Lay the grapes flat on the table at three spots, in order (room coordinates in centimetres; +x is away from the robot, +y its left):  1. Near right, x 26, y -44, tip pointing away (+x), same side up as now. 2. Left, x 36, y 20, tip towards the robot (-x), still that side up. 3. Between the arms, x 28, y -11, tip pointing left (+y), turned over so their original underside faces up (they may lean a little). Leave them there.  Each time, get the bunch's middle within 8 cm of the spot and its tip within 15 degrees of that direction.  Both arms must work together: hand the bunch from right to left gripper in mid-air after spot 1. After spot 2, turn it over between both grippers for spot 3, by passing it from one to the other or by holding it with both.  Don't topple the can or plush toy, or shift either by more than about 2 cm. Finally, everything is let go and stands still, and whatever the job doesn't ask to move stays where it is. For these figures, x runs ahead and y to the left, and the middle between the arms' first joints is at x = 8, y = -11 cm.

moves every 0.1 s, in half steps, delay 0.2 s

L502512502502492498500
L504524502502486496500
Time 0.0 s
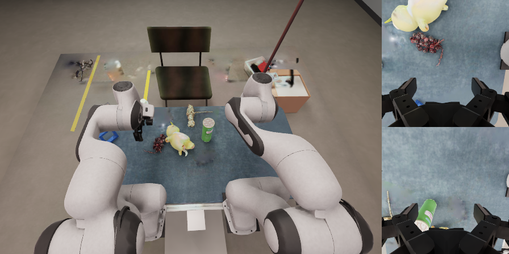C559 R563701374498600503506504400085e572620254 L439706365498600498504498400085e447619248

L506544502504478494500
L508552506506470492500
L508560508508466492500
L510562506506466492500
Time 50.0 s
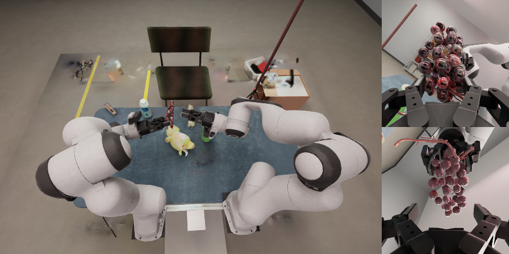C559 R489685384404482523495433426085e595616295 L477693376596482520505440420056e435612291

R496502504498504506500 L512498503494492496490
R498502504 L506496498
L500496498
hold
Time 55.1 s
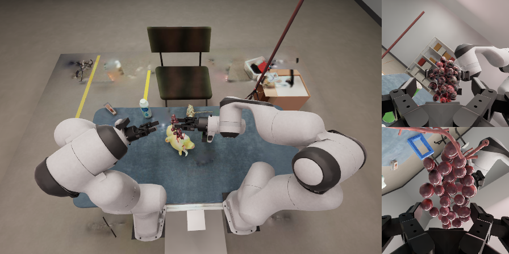C559 R482698375401507510487440421073e594615294 L461696371595480525507436423085e432613295

R509526474505490482490
R512546466507486472490
R507536472503490478490
R507528474503492482490
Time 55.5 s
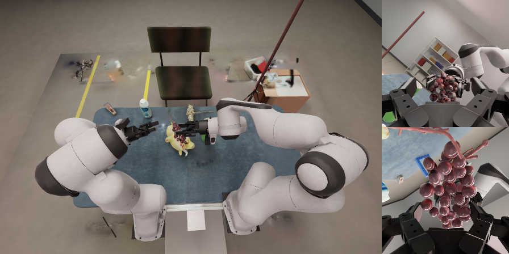C559 R484706368403525502484447417073e594615292 L460697372595480525507436423085e432613295

R513546467507488474490
R507538470505490478490
R505530474505490480490
R511544470507486474490
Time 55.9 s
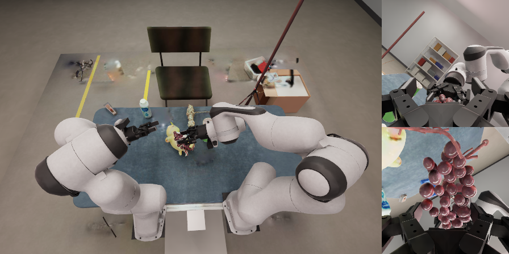C559 R486715361409541496482453414073e594615290 L460697372595480525507436423085e432613296

R509538472503490478490
R505536476503492480490
R511548472507488474490
R507540474503490478490
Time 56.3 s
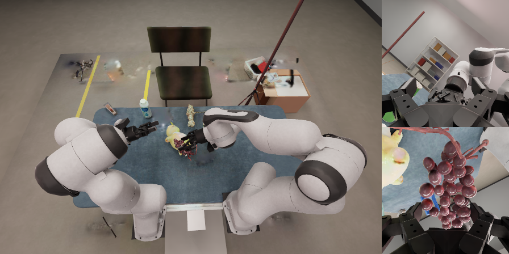C559 R487723356417555491482459411073e592615290 L460697372595480525507436423085e432613296

R505536478503490480490
R511546476507486472490
R509542476505490478490
R503536480505492480490
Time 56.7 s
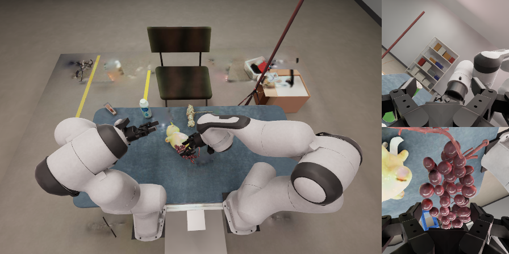C559 R489731351428568487484465408073e588614290 L460697372595480525507436423085e432613296

R509548478507488474490e456492504
R507544476505490476490e458494502
R503540480505490478490
R509546484507488476490
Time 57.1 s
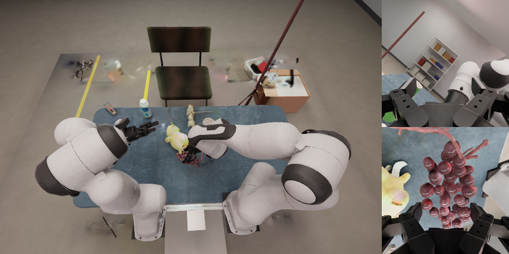C559 R491741345443581485486472405073e581612291 L460697372595480525507436423085e432613296

R509542482503492478490
R501542484505490478490
R507548486507486474490
R507546486505492478490
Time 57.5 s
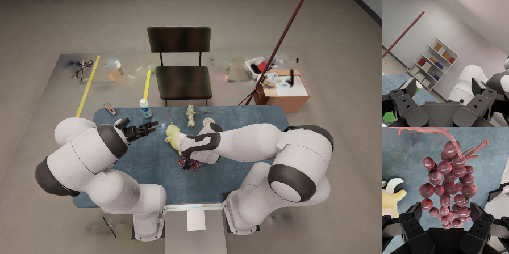C559 R493750341457589484489478403073e571612293 L460697372595480525507436423085e432613296

R500542492505492480490
R500538494505488480490
R506546490505490478490
R498536498505494484490
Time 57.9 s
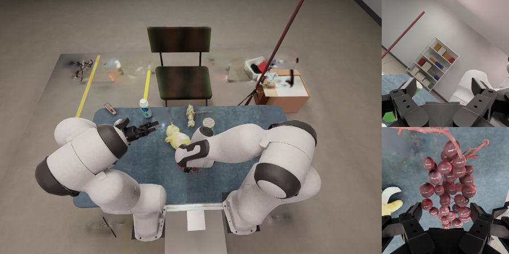C559 R494759338472595485494483402073e562612296 L460697372595480525507436423085e432613296

R500526500502496490490
R502530498502496490490
R498526500502496492490
R498518500502498494490
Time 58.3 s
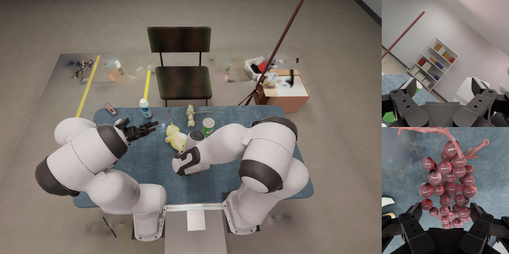C559 R495767337484598486497486401073e553614300 L460697372595480525507436423085e432613296

R498514500
R500516500502498498490
R498516500
R498516502500498496490
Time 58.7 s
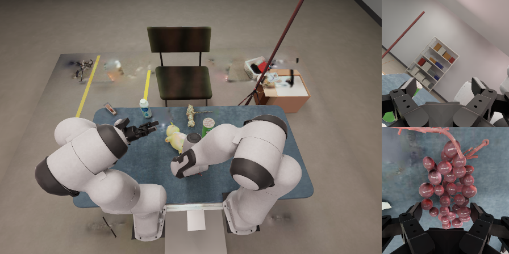C559 R495770337487598487498487401073e548615302 L460697372595480525507436423085e432613296

R498512500
R498506500
hold
hold
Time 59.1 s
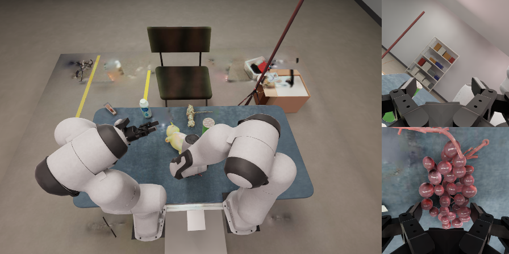C559 R495773337490599487499487401073e545616304 L460697372595480525507436423085e432613296

hold
R500500500500500500514
R500500500500500500512
R500500500500500500512
R500498500500500500507
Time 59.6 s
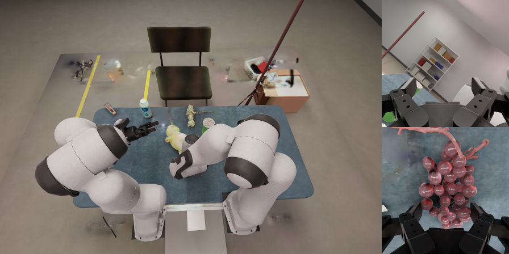C559 R495773337490599487499487401075e545616304 L460697372595480525507436423085e432613296

R502492502
R502486502
R506462502
R508444504
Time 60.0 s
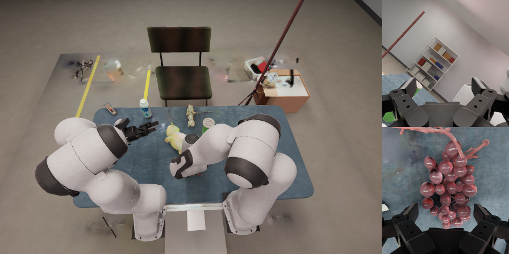C559 R495772337489599488499487401085e547616303 L460697372595480525507436423085e432613296

R514418505
R518410503
R524414501
R526426499
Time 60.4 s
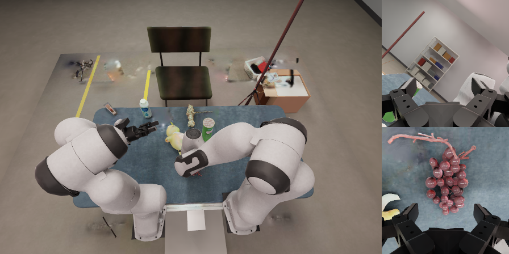C559 R496759338489599487499487401085e561613297 L460697372595480525507436423085e432613296

R524450499
R520462501
R512484501
R506496500
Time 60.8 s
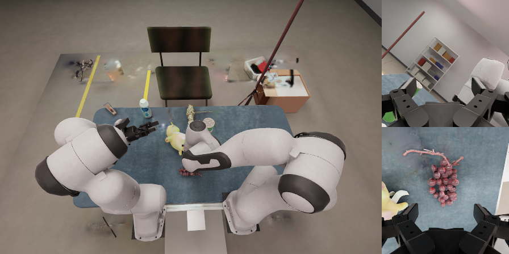C559 R500745338489599487499487401085e578612287 L460697372595480525507436423085e432613296

R502504500
hold
hold
hold
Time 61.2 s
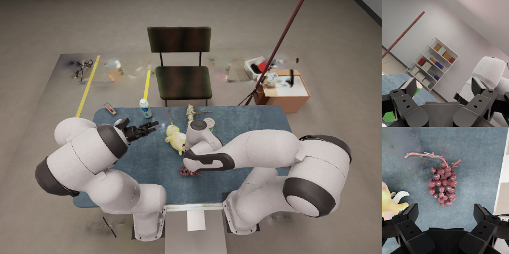C559 R501744338489599487499487401085e580612285 L460697372595480525507436423085e432613296

hold
hold
hold
hold
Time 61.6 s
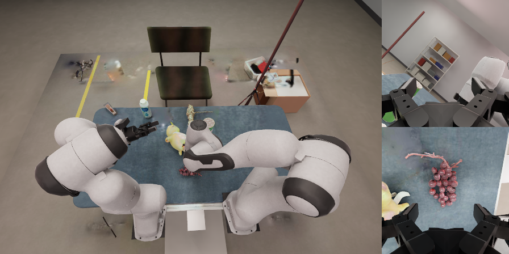C559 R501744339489599487499487401085e580612286 L460697372595480525507436423085e432613296

hold
hold
hold
hold
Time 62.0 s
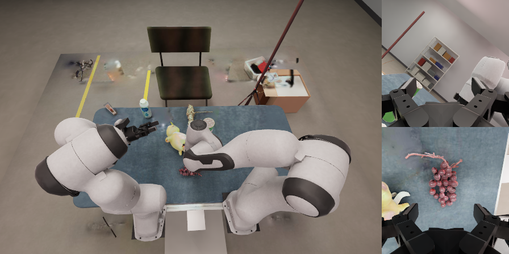C559 R501744339489599487499487401085e580612286 L460697372595480525507436423085e432613296

hold
hold
hold
hold
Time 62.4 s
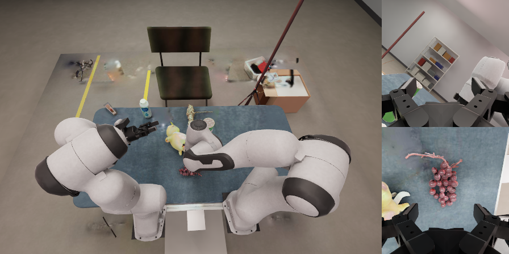C559 R501744339489599487499487401085e580612286 L460697372595480525507436423085e432613296

done
